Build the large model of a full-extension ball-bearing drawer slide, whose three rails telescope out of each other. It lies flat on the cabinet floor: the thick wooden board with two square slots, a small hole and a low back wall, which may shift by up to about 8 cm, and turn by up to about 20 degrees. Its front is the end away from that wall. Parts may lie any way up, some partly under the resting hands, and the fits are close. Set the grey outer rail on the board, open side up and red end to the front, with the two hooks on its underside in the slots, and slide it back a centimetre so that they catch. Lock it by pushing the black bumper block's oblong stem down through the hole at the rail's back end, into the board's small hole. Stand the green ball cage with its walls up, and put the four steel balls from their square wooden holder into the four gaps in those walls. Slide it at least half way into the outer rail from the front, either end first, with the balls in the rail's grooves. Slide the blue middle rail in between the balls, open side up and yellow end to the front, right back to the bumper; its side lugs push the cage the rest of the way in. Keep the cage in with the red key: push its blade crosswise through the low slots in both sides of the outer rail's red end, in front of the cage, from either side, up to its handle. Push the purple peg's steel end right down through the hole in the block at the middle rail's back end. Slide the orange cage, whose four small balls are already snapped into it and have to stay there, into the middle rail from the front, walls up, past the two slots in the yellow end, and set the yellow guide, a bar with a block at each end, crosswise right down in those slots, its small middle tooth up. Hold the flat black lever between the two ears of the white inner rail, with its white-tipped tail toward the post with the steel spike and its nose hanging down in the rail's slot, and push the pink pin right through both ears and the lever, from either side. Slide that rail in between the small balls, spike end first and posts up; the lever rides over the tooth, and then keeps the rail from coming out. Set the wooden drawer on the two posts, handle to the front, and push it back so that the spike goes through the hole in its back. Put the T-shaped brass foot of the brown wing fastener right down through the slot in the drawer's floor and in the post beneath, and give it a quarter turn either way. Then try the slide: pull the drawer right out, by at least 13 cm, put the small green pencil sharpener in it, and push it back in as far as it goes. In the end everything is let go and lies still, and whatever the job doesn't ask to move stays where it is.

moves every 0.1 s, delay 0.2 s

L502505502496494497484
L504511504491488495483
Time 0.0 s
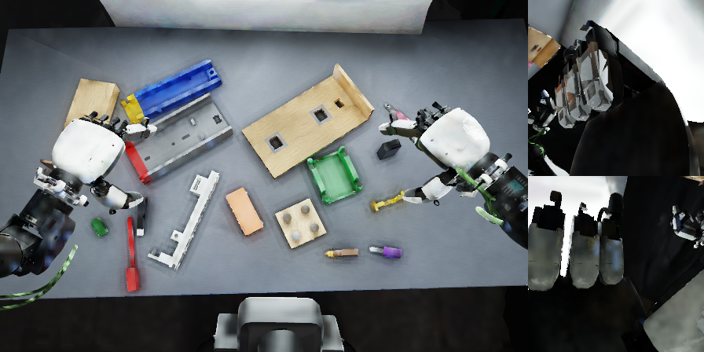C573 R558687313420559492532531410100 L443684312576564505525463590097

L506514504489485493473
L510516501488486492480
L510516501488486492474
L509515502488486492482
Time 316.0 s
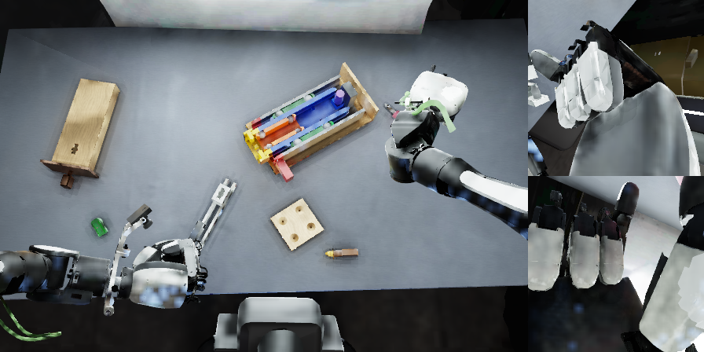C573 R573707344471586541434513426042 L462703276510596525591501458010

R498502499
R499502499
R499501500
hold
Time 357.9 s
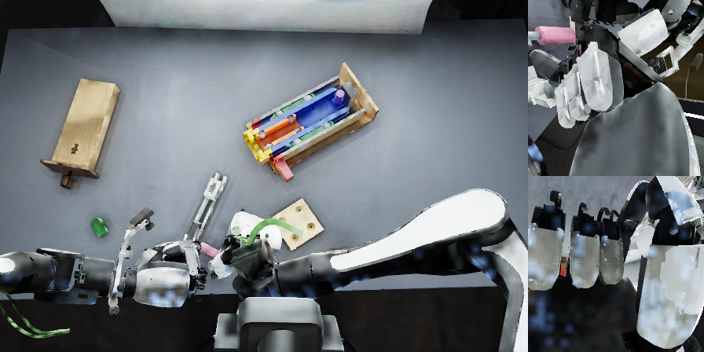C573 R475709271416554499465443426000 L460711276507597523592503460010

R495498503 L505501496
R494497503 L505500496
R493497503 L505500496
R492497502 L506500496
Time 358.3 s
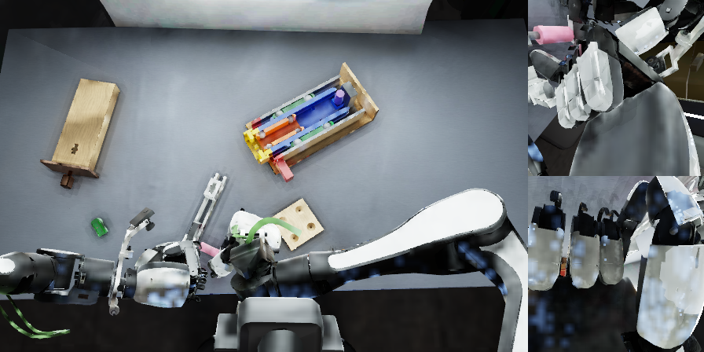C573 R475710272417555499464443426000 L460711276507597523592503460010

R492497502 L506501495
R492496502 L506501495
R492496501500499503500 L506500496
R492495501500499503500 L506500496
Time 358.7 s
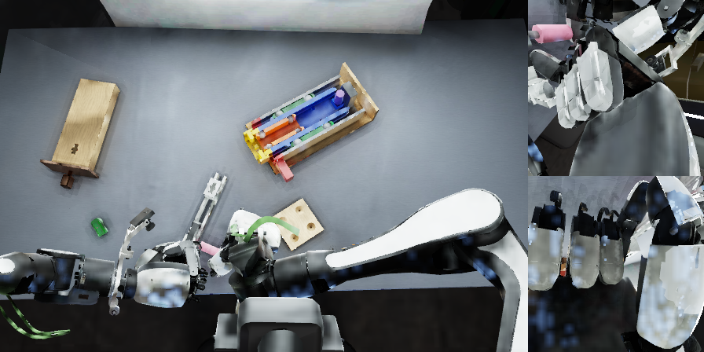C573 R475710272417556499463444426000 L460711276506597523592504460010

R492495501500499503500 L506500495
R492495501501499503500 L506501496
R492495501501499503500 L506501496
R492495500500499503500 L506501496
R492495500500499503500 L506501496
R492495500501499503500 L506500496
R492495500501499503500 L506500496
R493495501500499503500 L506501496
R493495500500499503500 L506501496
R492496500501499503500 L506501496
R496496499501499503500 L506501496
R500496497500499503500 L506501496
R504497495 L506500496
R509499494 L506501496
R515502493 L504501497
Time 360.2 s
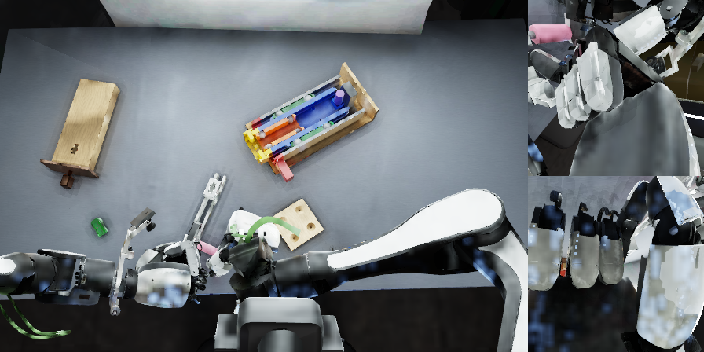C573 R474709272415553499465443425000 L461712276506597523592503460010

R518502494
R516502496 L499500502
R514503498 L494500504
R511504500500501497500 L490500507
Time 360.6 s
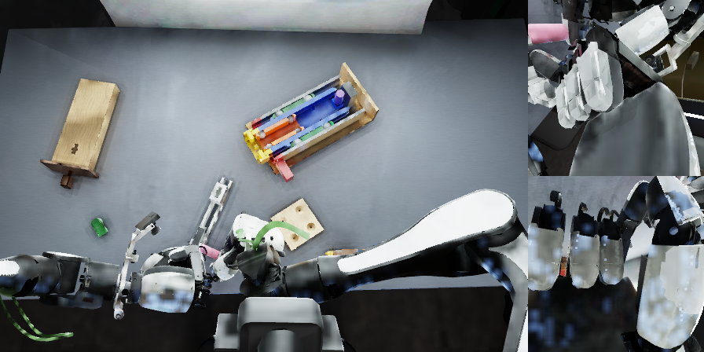C573 R476708270414551498468443425000 L464711274509597521591500459010

R511504501500502497500 L490499508
R511505501499502497500 L489499509
R511505501499502496500 L487499510
R509504501499502497500 L488499510
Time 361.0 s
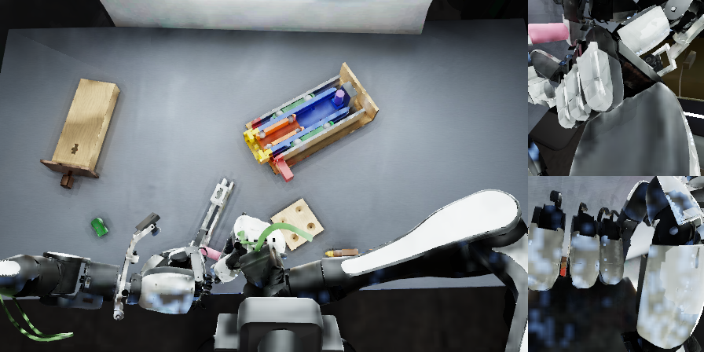C573 R476708269414550497469443424000 L464711273510597520591499459010

R507503501 L488499512502499502495
R505503501 L487499513502499502495
R504502500 L487499513503498503495
R502501500 L488499512503498503495
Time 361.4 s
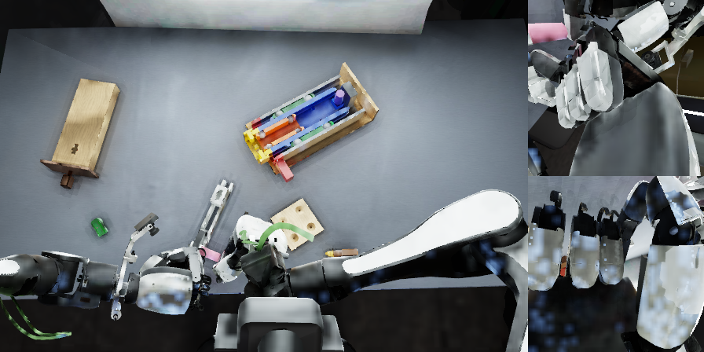C573 R477708270414551498468443425000 L463711273512598518591497458010

L489499512503498503495
L489499511503498503495
L489499512503498503495
L491500510502498503495
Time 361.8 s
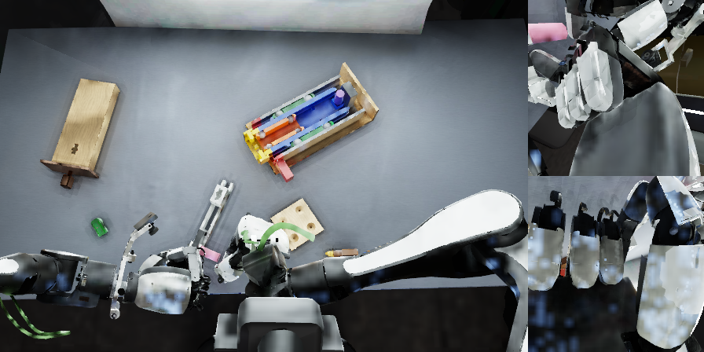C573 R478708270414552499467443425000 L463711273512598519590497457010

L493500507
L497499504
L499499502
hold
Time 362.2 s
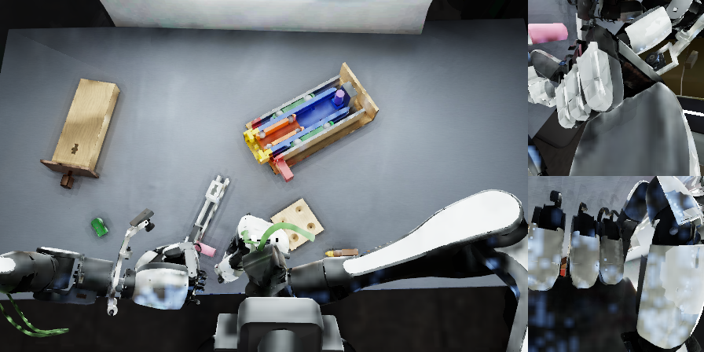C573 R478708270414552498467443425000 L461711275509597521591500459010

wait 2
R502497499
R504493499
R512482500
R518472501
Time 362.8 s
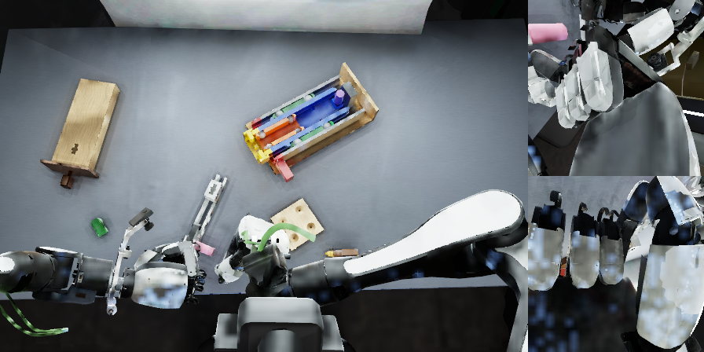C573 R479708269414552498467442425000 L460711276509597521591501459010

R516475503
R518475505
R521471503
R521471504
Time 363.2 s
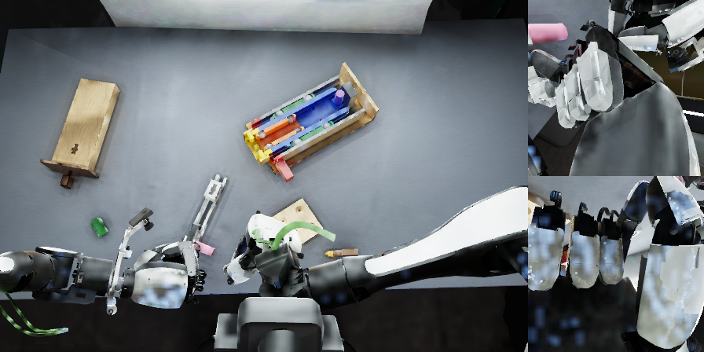C573 R484699268415552498467442425000 L460711276509597521591501459010

R522471505 L500500499500500499521
R523469505501501501500 L500500499500500499521
R517478504 L500501500500500500513
R509490504 L499489496500501500509
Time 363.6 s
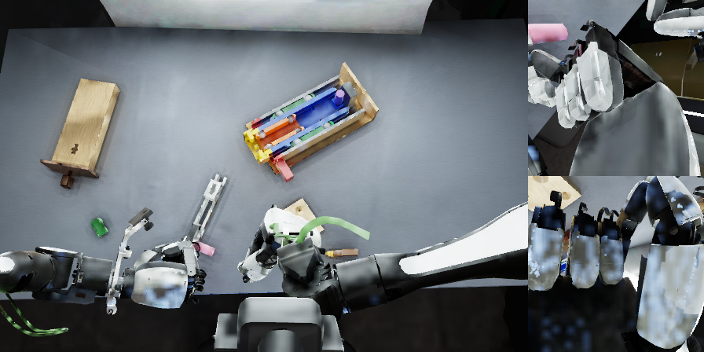C573 R491689269415552497467442425000 L460711276509597521591500459012

R503498502 L497477492500501500507
L496470491501500500506
L496469491501500500505
L499476499497500503505
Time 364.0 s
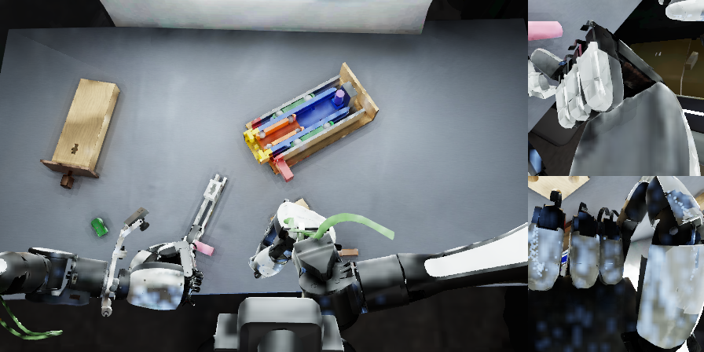C573 R495685270414552499466443425000 L459707274508597521591501459019

L502482508494500505505
L506489517495500506508
L507496520495500507508
L508499520495501507511
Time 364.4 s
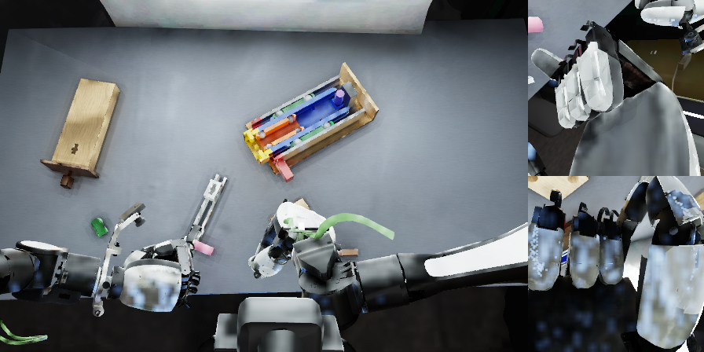C573 R495685270414551499466443425000 L459699274504599512592502460020

L509501520495502506509
L509502521496502506511
L510502521495501506510
L512503521494501506512
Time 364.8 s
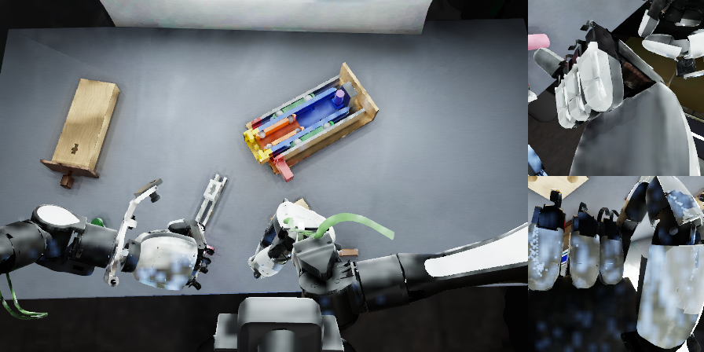C573 R495685270414551499467443425000 L462699280494600500592506461026

L513503522494502507510
L514504523493503507513
L514503521493503506511
L513504517494503505509
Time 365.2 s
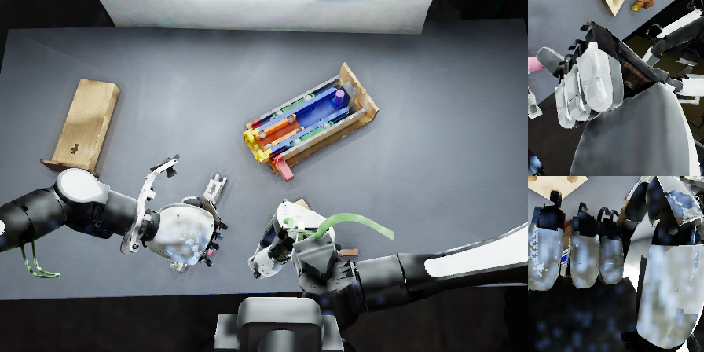C573 R495685270414551499467443425000 L464700288482598488592512462034

L511506512496503503508
L509507508497502502506
L507507506497501502505
L506506505497502502505
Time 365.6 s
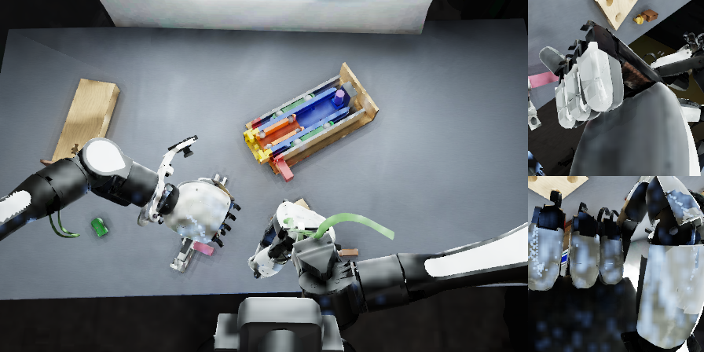C573 R495685270414551499467443425000 L468702294476595480590514460039

L505506505497502502505
L505506505497501502505
L505506505498501502500
L504504503
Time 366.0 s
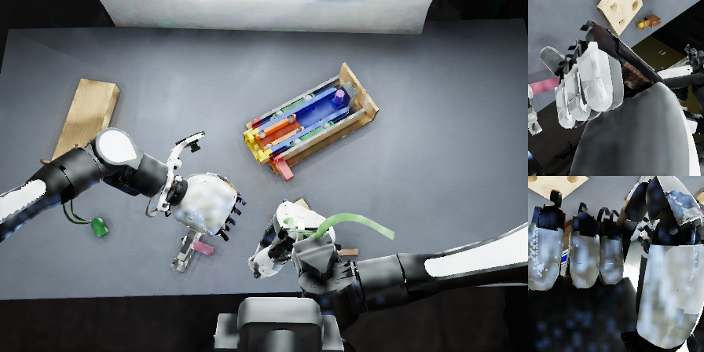C573 R495685270414551499467443425000 L469704296473593476590515459040

L502502500
hold
hold
hold
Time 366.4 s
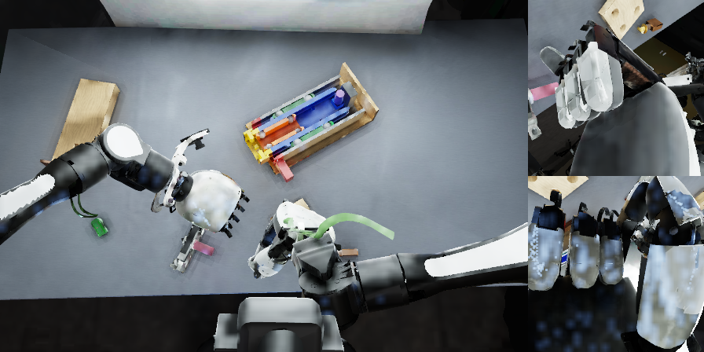C573 R495685270414551499467443425000 L470705297472593475589516458041

L499508500499501500500
L498515500498502501500
L498513500
L501511499
L501511499
L501511499
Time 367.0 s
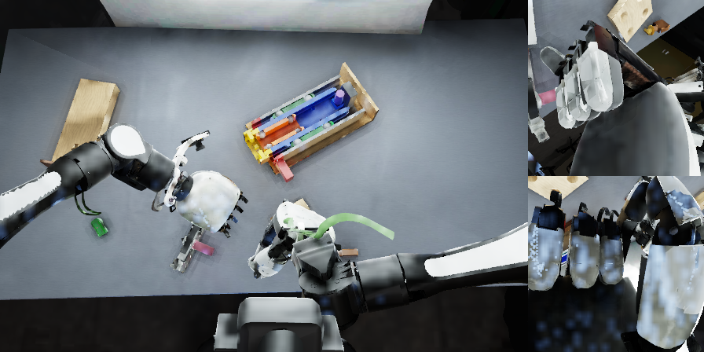C573 R495685270414551499467443425000 L469709298470592475589517457041

L501506500
L501505500
L501507500
L501508500
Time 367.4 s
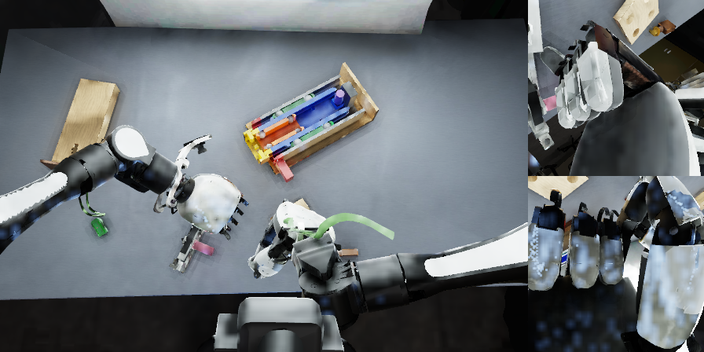C573 R495685270414551499467443425000 L469712297470592474588516456041

L501508500
L501507500
L502506500501500500460
L502505500501500500460
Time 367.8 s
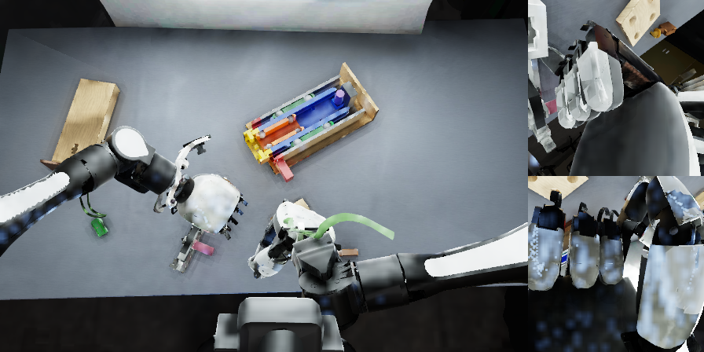C573 R495685270414551499467443425000 L469713298471592473589515456041

L502504499501500501472
L501502499500500500483
L500502500500500500483
L500502500500500500483
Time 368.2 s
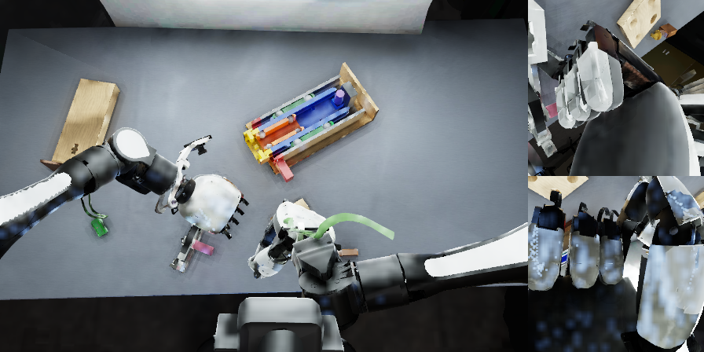C573 R495685270414551499467443425000 L469714298471592474589515457021

L501502499
L501501499
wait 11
R493489507503500502500
R486477514506500505500
R485475515506500506500
R484477516506498507500
R482477519506497508500
R480474522507498509500
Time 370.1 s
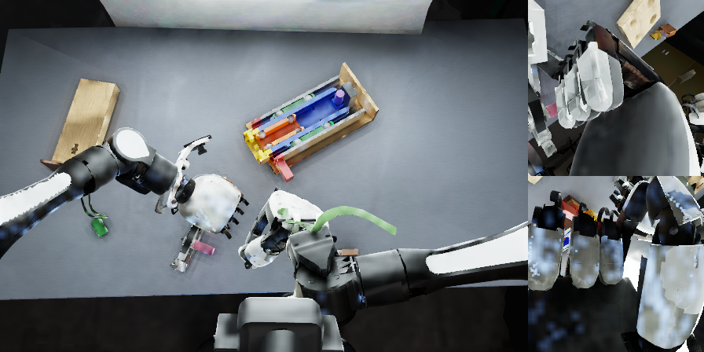C573 R490677274411546501470445422000 L469714298472592474589515457021

R481474525507498509500
R481475525507496509500
R481476525507496509500
R483477527508495509500
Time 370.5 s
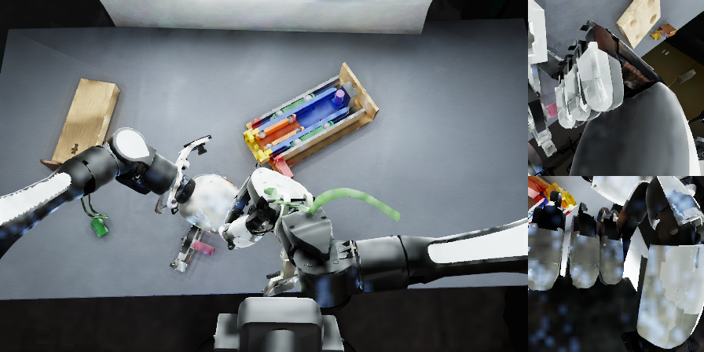C573 R482668281406535500481449416000 L469714298472592474589515457021

R484479529508493508500
R485481528508494508500
R487484532509492507500
R489488534511489507500
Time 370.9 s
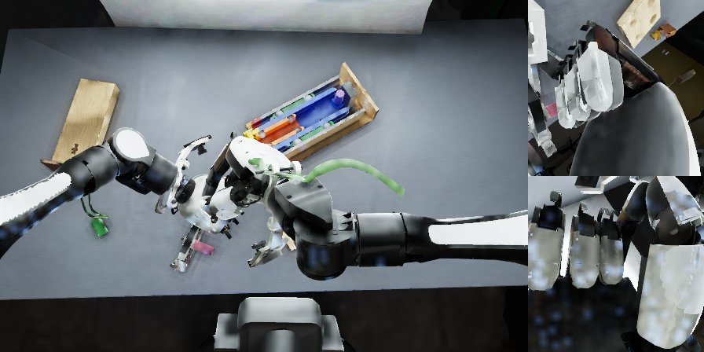C573 R475659291403524494495456410000 L469714298472592474589515457021

R494493525507493505500
R499496525508493503500
R499497528510489503500
R502496532512487503500
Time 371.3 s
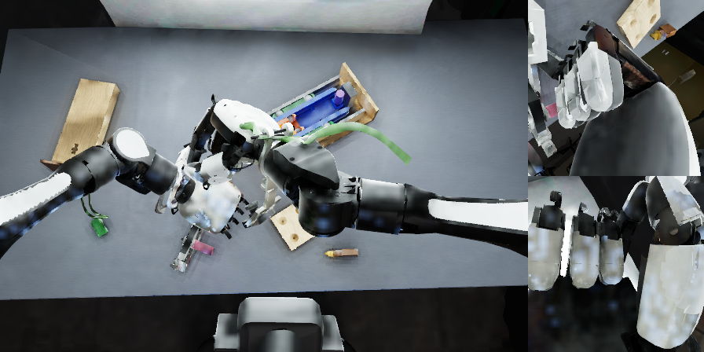C573 R471654301403518484510468406000 L469714298472592474589515457021

R506498533513488502500
R511501529513487501500
R514503526513486500500
R518505524512487499500
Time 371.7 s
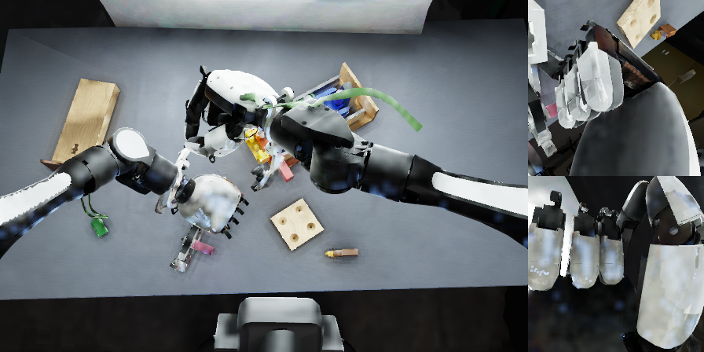C573 R471653311407518469528484405000 L469714298472592474589515457021

R521508523513487498500
R524510520512487497500
R527511517512487496500
R531513514511486496500 L501488499
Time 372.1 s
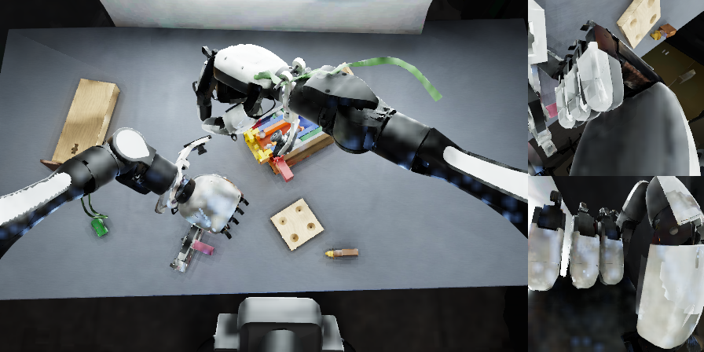C573 R477654319415527455547500412000 L469714298472592474589515457021

R534514513511486495500 L500476499
R534516510509488494500 L504465502501499498490
R532517507507489494500 L508458506501496495490
R530517505505490495500 L508459507502496495490
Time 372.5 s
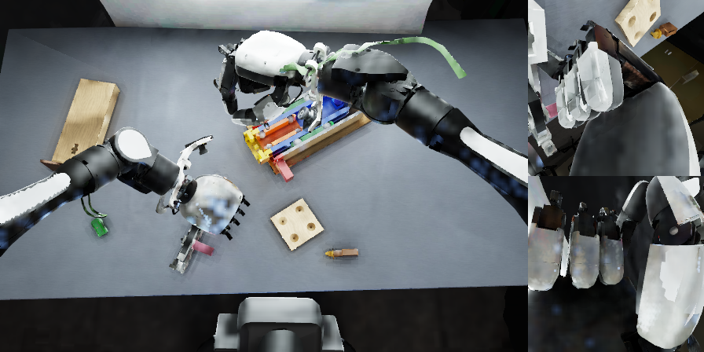C573 R488659323427540444564510424000 L470711298470592475588517457021

R529520501503491494500 L511461507502495494490
R529524497501492493500 L514462508502494492490
R529526495501492493500 L517463509502493491490
R520518498501495496500 L510475506501495494490
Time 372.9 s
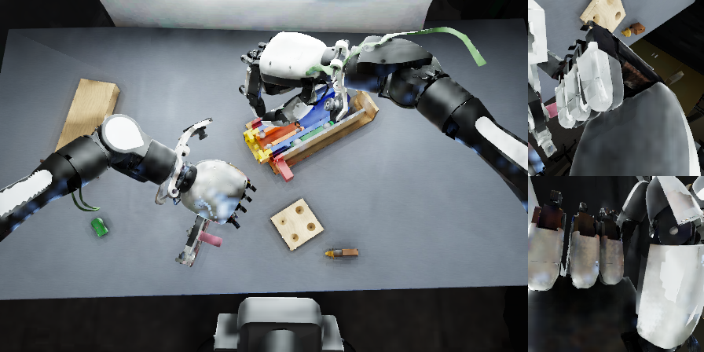C573 R499665324439548437575509434000 L475697300477594475592512462021

R519518496499497496500 L511475506501495494490
R522522493498496494500 L515470508501493492490
R527527491498495493500 L520463511502492490490
R520519495499497495500 L512474507501495493490
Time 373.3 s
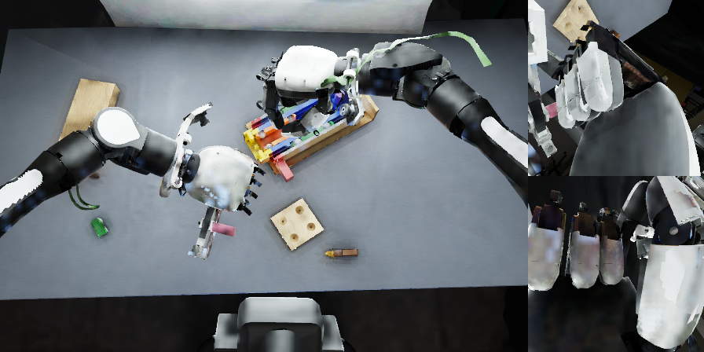C573 R507673322447552433580505441000 L480688303486596476595506469021

R518519493498497495500 L511475507501494493490
R521523490497497494500 L514471510501492491490
R524528487496497493500 L519465512501490489490
R517519492497498495500 L511476507500494493490
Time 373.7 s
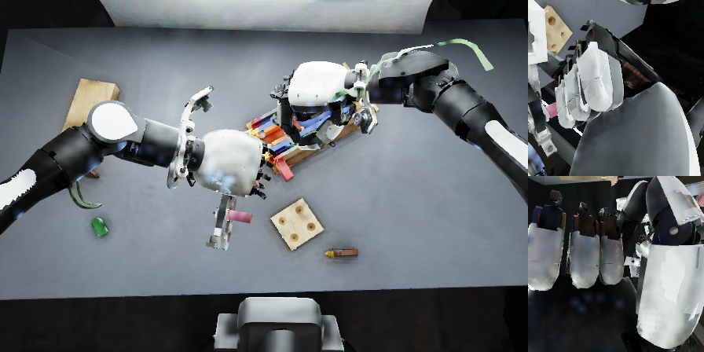C573 R514681319454553429583498445000 L486679307497597478597497478021

R515518492497499495500 L510476507501494493490
R515522489496500495500 L513470511500491491490
R515524486495499495500 L515467512500490489490
R510515491497500496500 L514467514500489489490
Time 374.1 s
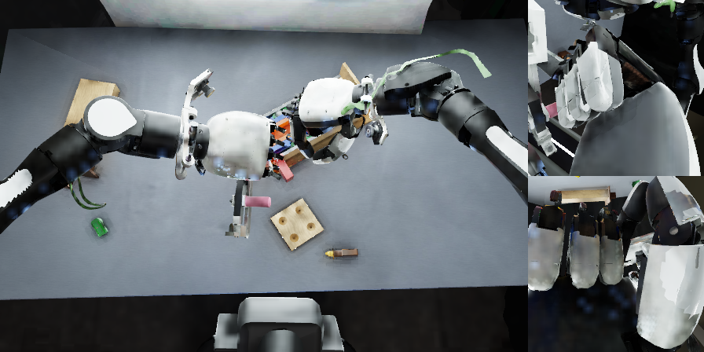C573 R520689315460553425584489447000 L492670311509597479599488488021

R504505498 L513467514500488489490
L511471512500490491490
L510471513499488490490
L510468516499486489490
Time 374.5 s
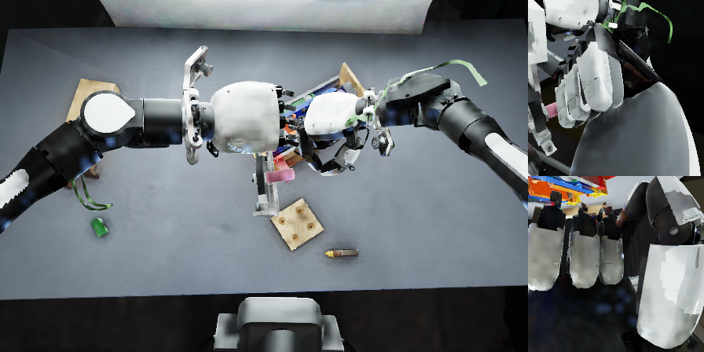C573 R524694312463552423584484448000 L498660317524595483597476503021

L507475511499490491490
L505476511498490491490
L505474514497487490490
L504471518497483488490
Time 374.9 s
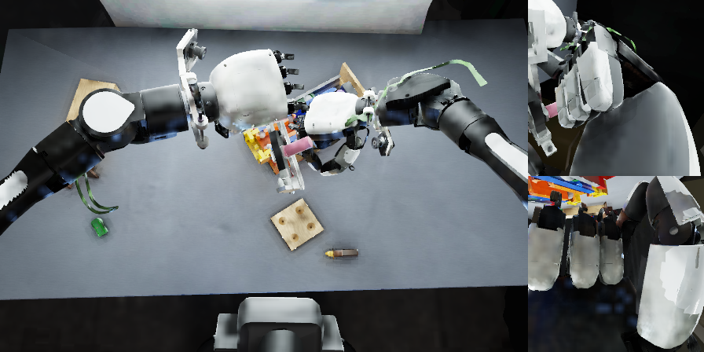C573 R524694312463552423584484448000 L501651322537592487592466519021

L502474518497483489490
L499480516495483490490
L497483516495483490490
L494488515496483491490
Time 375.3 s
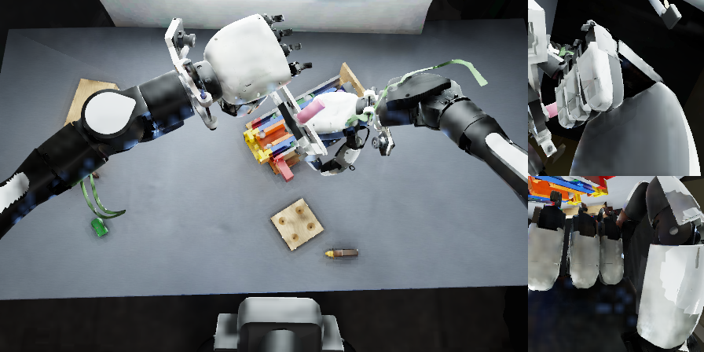C573 R524694312463552423584484448000 L502643329551586493580456541022

L492491513494483492490
L490495511493483492490
L489497510493483493490
L487500508492482494490
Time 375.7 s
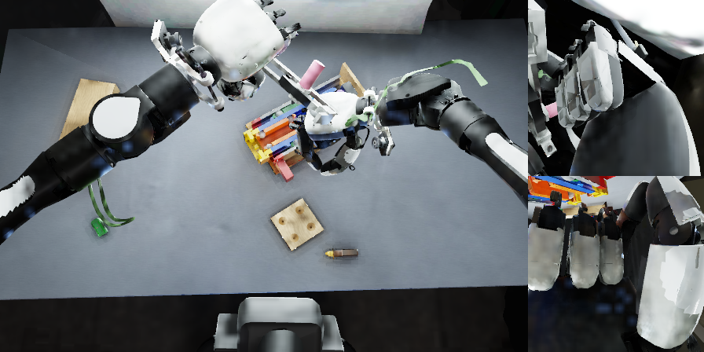C573 R524694312463552423584484448000 L500641336560580500563453562022

L487502505492483494490
L486505502491483495490
L484507501491483496490
L483509498490483496490
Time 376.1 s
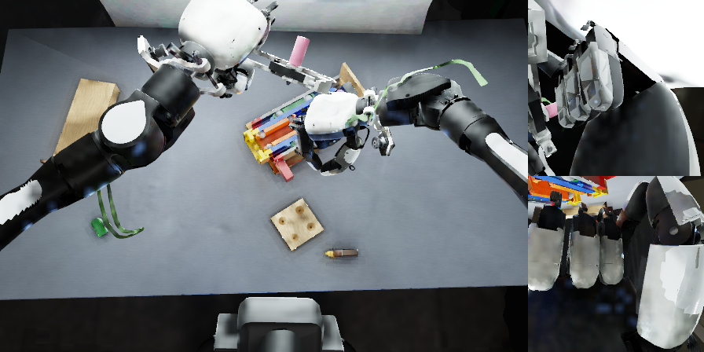C573 R524694312463552423584484448000 L494643339563577508542457580022

L482510496490484497490
L482513493490484498490
L481515492490484499490
L481518488490484499490
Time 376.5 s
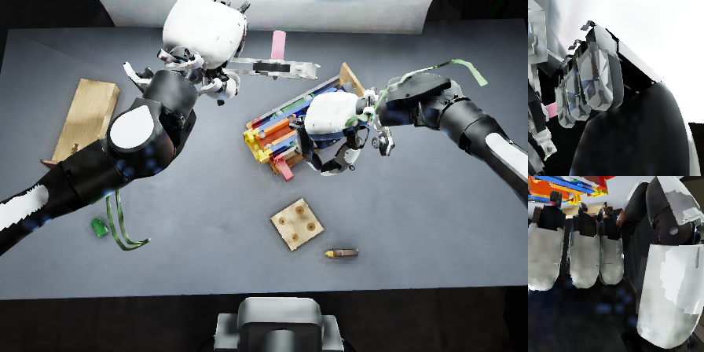C573 R524694312463552423584484448000 L487649339563577512520469593022

L481520486489485500490
L482522483489486501490
L482522482490486501490
L489514487494491500490
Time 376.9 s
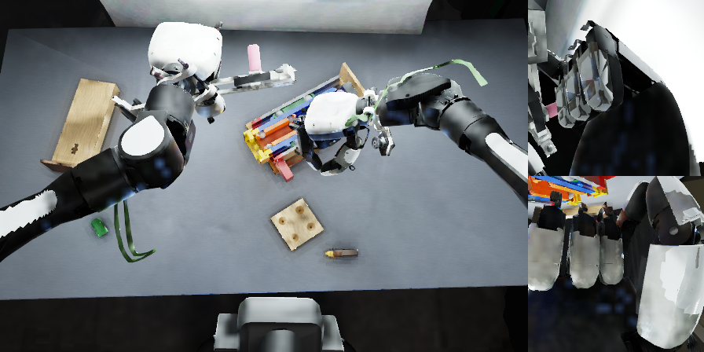C573 R524694312463552423584484448000 L478658334558580514498484599022

L490514487494492501490
L488517484492491501490
L488517484493491501490
L488518483493491502490
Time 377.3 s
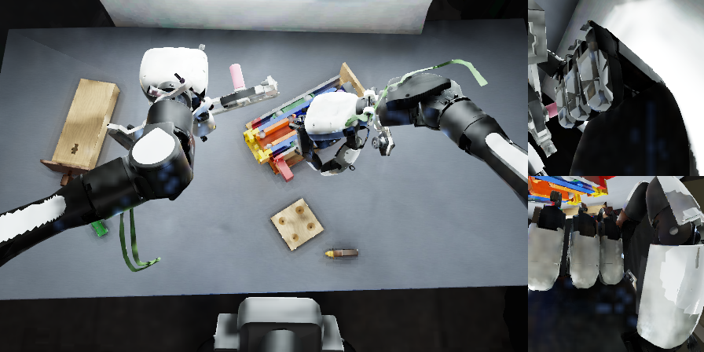C573 R524694312463552423584484448000 L472666328553584513484495599022

L488520482493491502490
L489521481492492502490
L489522481492493503490
L489523482493492503490
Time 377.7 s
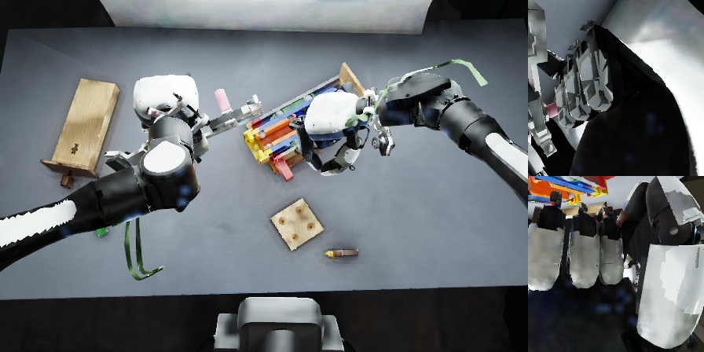C573 R524694312463552423584484448000 L467676320547588509471505596022

L490525481493492502490
L495515489496495501490
L497517493497497501490
L498523496498497500490
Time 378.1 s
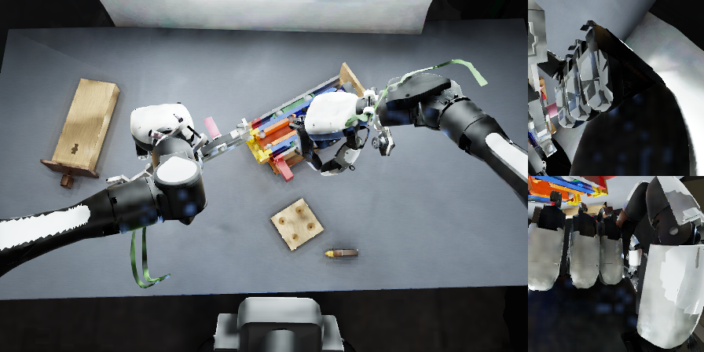C573 R524694312463552423584484448000 L462686311541591504461514591022

L497526494498497500490
L498519497498498500490
L501514502
L503512505
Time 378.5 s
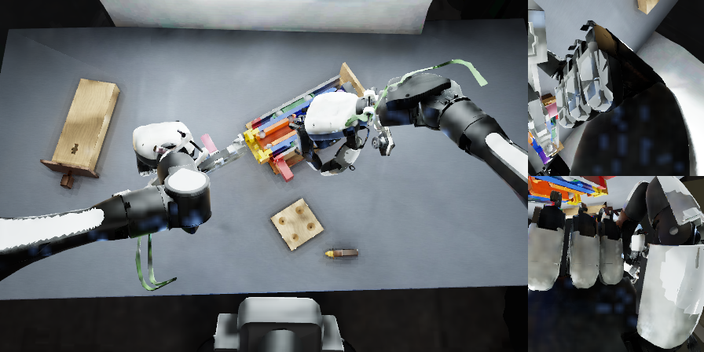C573 R524694312463552423584484448000 L460695307538592501457517589022

L503511505
L503508505
L503506506
L502505505
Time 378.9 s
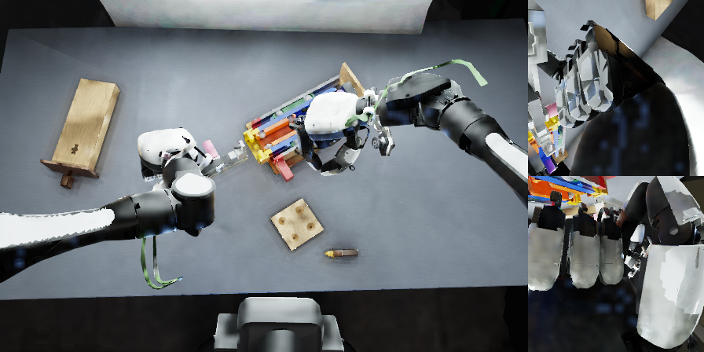C573 R524694312463552423584484448000 L461701307537593501456517588022

L502504505
L502503505
L503500507
L505498507
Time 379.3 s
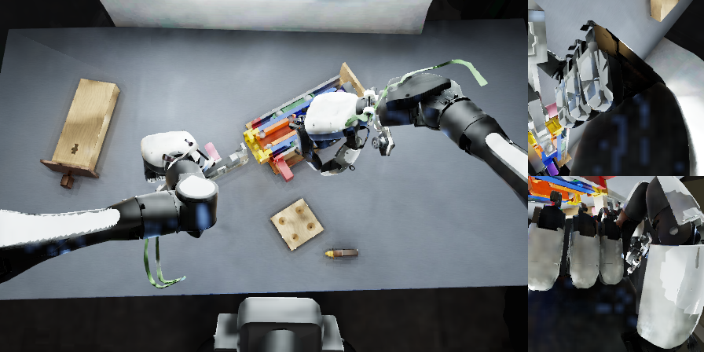C573 R524694312463552423584484448000 L461704307537593501457517588022

L504497507
L503496506
L502496505
L501496505
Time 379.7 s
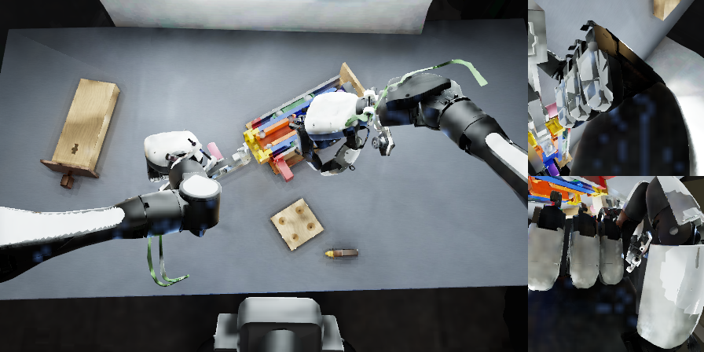C573 R524694312463552423584484448000 L462705308538593500457517589022

L501496505
L501496505
L501497504
L500498502
L499499502
